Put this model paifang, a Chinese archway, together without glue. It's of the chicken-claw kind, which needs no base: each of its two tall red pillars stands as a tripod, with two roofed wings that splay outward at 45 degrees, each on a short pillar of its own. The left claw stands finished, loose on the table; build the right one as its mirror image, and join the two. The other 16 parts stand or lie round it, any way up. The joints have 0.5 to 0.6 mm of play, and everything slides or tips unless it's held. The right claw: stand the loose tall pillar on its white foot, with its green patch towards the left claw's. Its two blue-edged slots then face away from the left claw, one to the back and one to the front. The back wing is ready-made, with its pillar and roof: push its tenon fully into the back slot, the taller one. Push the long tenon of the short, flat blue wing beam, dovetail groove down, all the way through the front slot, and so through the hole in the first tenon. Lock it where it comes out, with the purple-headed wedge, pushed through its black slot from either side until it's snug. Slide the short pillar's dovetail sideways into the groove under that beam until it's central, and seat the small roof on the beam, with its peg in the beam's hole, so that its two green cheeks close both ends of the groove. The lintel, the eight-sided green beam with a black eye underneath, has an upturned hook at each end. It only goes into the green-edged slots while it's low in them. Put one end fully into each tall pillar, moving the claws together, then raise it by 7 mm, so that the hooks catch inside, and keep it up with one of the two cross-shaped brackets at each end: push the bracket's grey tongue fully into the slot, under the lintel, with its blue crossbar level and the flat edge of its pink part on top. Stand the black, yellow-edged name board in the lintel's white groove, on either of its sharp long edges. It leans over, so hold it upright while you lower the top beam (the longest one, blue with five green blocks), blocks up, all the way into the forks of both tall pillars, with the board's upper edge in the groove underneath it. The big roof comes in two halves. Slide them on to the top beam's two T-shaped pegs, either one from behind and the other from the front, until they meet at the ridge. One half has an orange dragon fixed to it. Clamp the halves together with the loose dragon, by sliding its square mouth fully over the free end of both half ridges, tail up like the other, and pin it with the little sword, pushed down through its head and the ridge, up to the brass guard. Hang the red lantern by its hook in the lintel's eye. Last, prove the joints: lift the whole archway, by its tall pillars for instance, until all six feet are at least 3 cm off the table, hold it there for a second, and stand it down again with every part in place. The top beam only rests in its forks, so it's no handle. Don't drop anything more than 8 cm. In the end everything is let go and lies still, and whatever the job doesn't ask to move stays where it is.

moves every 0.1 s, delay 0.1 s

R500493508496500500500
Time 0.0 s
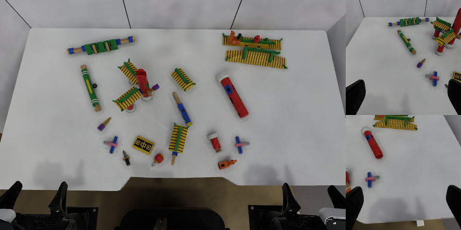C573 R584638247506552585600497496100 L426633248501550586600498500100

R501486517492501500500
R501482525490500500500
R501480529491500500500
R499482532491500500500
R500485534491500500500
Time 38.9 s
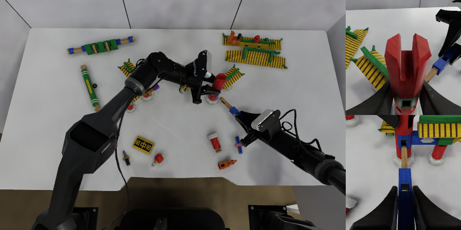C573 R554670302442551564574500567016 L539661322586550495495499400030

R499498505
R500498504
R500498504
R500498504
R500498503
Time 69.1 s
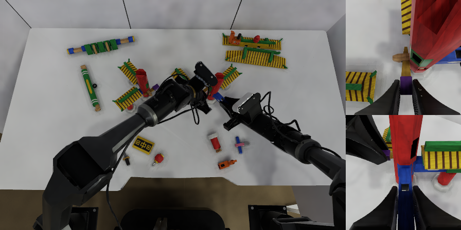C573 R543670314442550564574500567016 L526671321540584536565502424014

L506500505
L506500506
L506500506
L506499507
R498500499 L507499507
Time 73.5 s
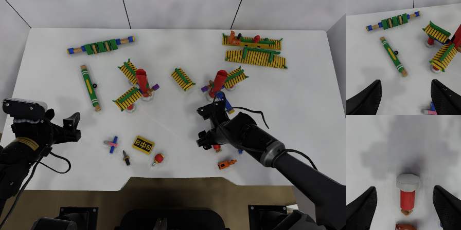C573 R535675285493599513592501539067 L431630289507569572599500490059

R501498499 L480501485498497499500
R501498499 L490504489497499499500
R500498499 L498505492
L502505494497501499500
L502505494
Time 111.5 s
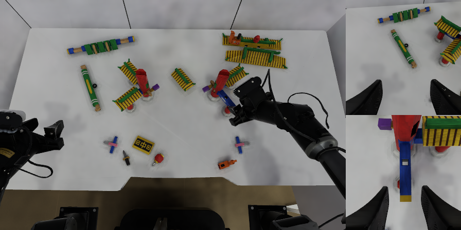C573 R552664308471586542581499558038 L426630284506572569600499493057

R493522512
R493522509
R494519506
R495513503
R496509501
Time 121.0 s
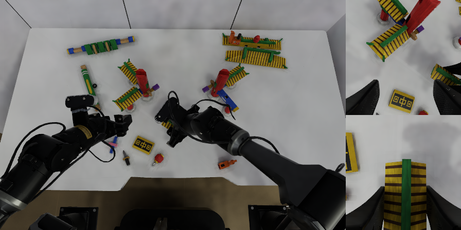C573 R505673288465592518551503586043 L471649293540578549590456496065

R561478488503504503490 L574525519489499477505
R567481516504513503490 L569523518490500479500
R567483532504517503490 L564521517491500481500
R562486543504519503490 L554518515493499484500
R558489547504519502490 L546516513494499486500
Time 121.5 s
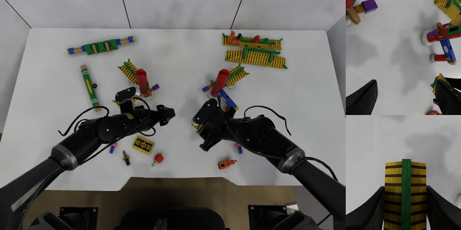C573 R531665294465589529565501576043 L500659299562570536573432505069

R548491546504516502490 L534513509495500490500
R539492546503514501490 L527511507496500492500
R528496537502510501490 L516507504498500495500
R521499529501507501490 L508505502
R512505515500504500490 L502503501
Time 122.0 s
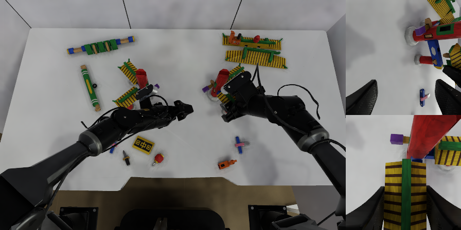C573 R547662312470587540579499562043 L510662301569564533565425509069

R505509506 L501503501
R501508501 L500503501
R501505500 L500503501
R501505499 L500503501
R501505498 L500502500
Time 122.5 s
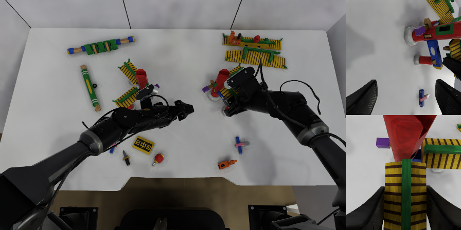C573 R548663314471586541580498561043 L510662301569564533565425508069

R501504498
R501504498
R501504498
R501503499
hold
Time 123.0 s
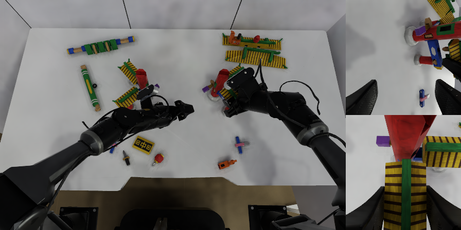C573 R548664314471587540580499561043 L510662301569564533565425509069

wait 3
R500501499
R499502499499499500490
R499503499
R499504499
R500504499
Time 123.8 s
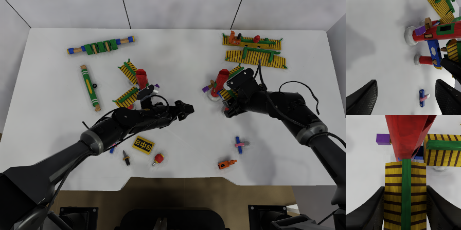C573 R548665314470587540579499561043 L510662301570564533565425508069

R500505500
R500505500
R500505500
R500505500
R500506500
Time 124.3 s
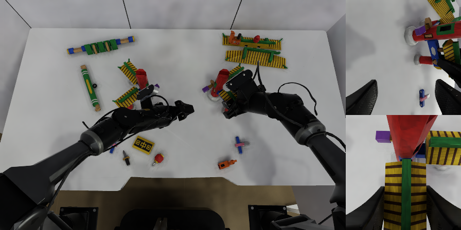C573 R548667314470587539579499561043 L510662301570564533565425508069

R500507500
R500508500
R500507500
R500507500
R500507500
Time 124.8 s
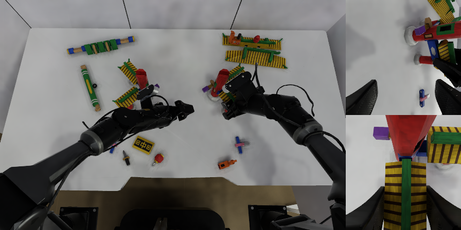C573 R548669314470587539579499561043 L510662301570564533565425508069

R500506500
R500504500
R500503500
R500503500
R500503500
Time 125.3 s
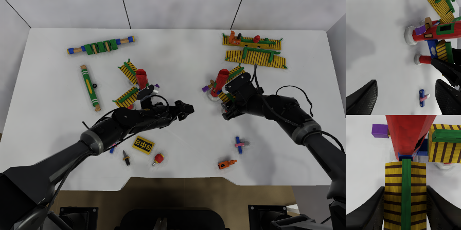C573 R548670314470587540579499561043 L510662301570564533565425508069

R500503500
R500503500
R500502499
R500502499
R500502499
R500502499
R500502499
R500502499
hold
L501494502502501501494
L503487504504503502494
L507479510511508506490
L510472515518513510492
L514473520526520514489
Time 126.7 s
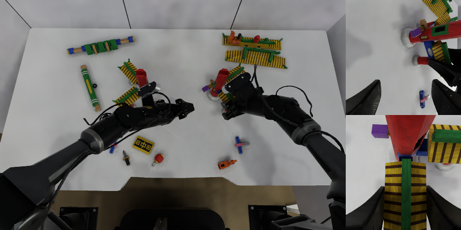C573 R548670314470587540579499561043 L512658305568564535569428497057

L517478523530525518493
L519491524531527520490
L518501524532528522493
L518513525533528522495
L518520526534528522500
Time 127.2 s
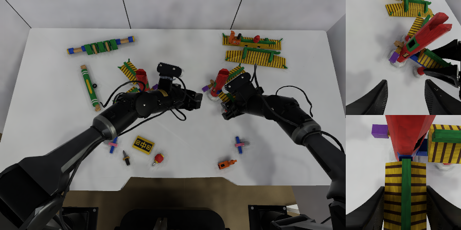C573 R548670314470587540579499561043 L520654314564567538573460445043

L517526524531525519500
L515528524528522516500
L511524519521515511500
L508519514514509506500
L505508509508503502500
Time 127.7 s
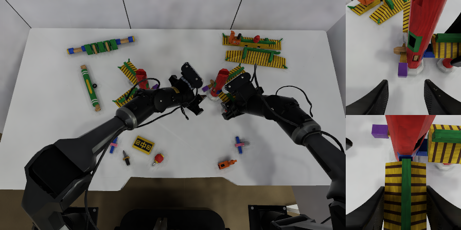C573 R548670314470587540579499561043 L525668321562568540556498417042

L503500506505501499500
L502495505
L501496504
L500497503
L499498503
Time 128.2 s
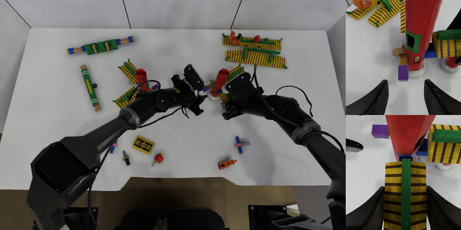C573 R548670314470587540579499561043 L526668322563566541554501416042

L499498503
L499498502
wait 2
L502503504
L504508506500500498500
L509511508
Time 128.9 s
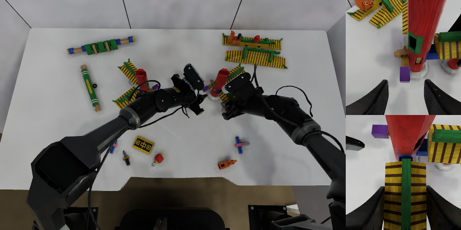C573 R548670314470587540579499561043 L526669323563566542555500416042

L512513510
L511509509
L510506507
L508503503
L506501501
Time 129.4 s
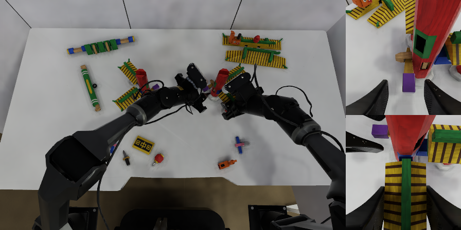C573 R548670314470587540579499561043 L529673326564565542556499417042

L504500500
L503500500
L503499499500501501460
L503499499500501501460
L502500499500501500474
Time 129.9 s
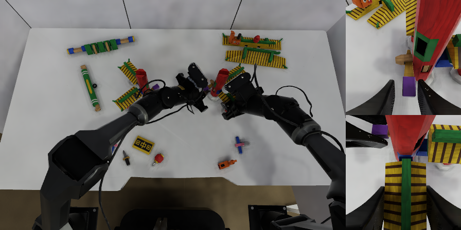C573 R548670314470586540579499561043 L530673326563565542555500417014

L501501499500501500487
L500501499500501500487
L500501499499501500487
hold
hold
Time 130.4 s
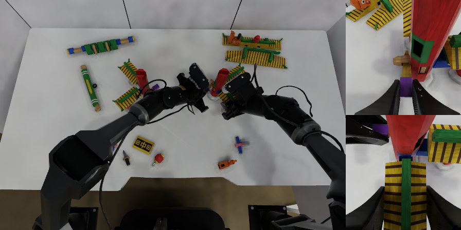C573 R548670314470586540579499561043 L530673326564565542555500416014

hold
hold
L500499499498497502490
L500497498496493504490
L500497498497494504490
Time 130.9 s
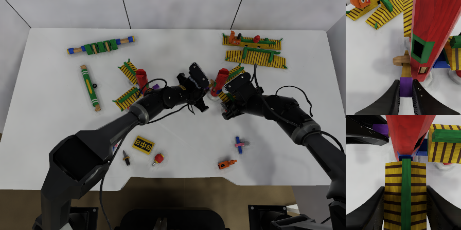C573 R548670314470586540579499561043 L530673326563566542556499417013

L499498498499496503490
L499499499
hold
L500499500
L501499500
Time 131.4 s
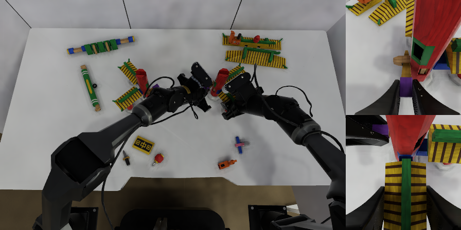C573 R548670314470586540579499561043 L531673326558569543560499420013

L503499501
L504499503
L505499504
L506499504
L507499505
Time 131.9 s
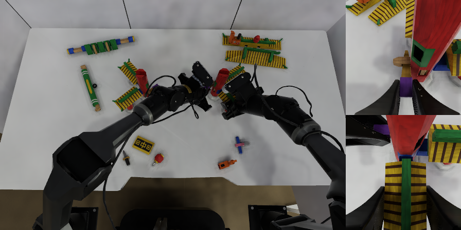C573 R548670314470586541580499560043 L531673326558570542559499420013

L507499505
L506499504
L505499503
L504499503
L503499502
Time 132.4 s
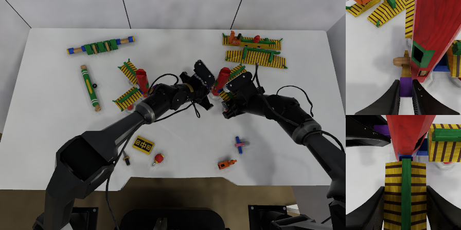C573 R549670315471586541581499559043 L532673327558570542559499419013

L503499502
L504499502
L503499502
L503499502
L503499502
L502499502
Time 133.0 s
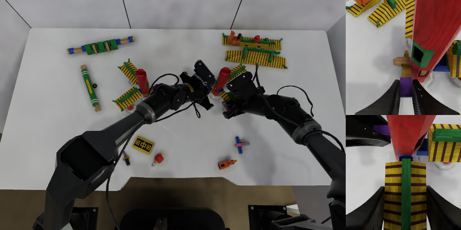C573 R549670315471586541580499559043 L532673327558570542559499420013

R499500499500499500515 L502499502501500499514
R499500499500499500515 L502499502501500499511
R499500499499499500512 L502499502501500499507
R500493505502503501500 L501497500
R501488510505504502500 L500496500
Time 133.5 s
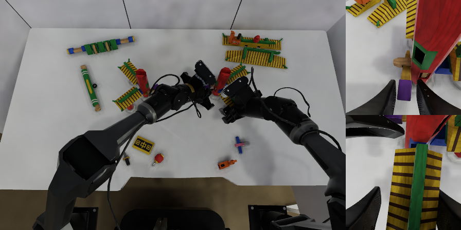C573 R548674311470589535577501563057 L533674328558570543560499420024

R501489510504504501500 L500497500
R501489509504503501500 L500497500
R505480504504503501500 L493492496
R509472498504502501500 L488487492499500501500
R511468492 L484484490
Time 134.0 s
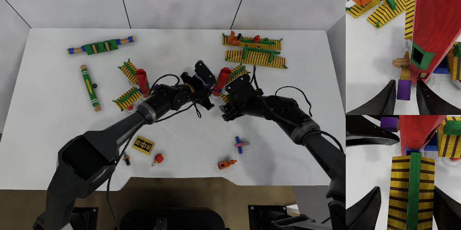C573 R548670313470587539579500561057 L533673327558569543559499420024

R512470487 L482485490
R512472485 L478479487498498502504
R512472484 L475471485496497503500
R518473480501507501500 L464460483494492503507
R525474476503513502500 L454454482493489503505
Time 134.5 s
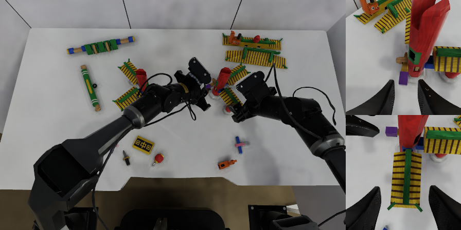C573 R553656308470586542580499559057 L526658322558569544562498422029

R534471470506520503500 L444456483491484504507
R540469464507523504500 L438460484490482505505
R543467462508525504500 L431468486488479506506
R543466462509526505500 L427473487487477506500
R539470465507524504500 L423481488486475506507
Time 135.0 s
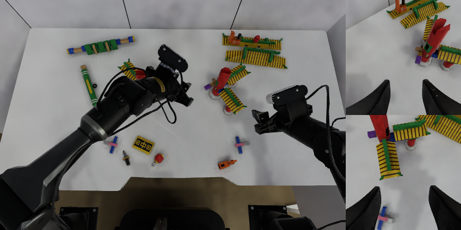C573 R567642297480578560594498535057 L506638317546574549577493437038

R536474468506522504500 L420487489485473506505
R528482475504517503500 L417497492485471506507
R522487480503513503500 L416505494484470506505
R513495488501507501500 L417517497484470507506
R506501493499504501500 L418526499484470507500
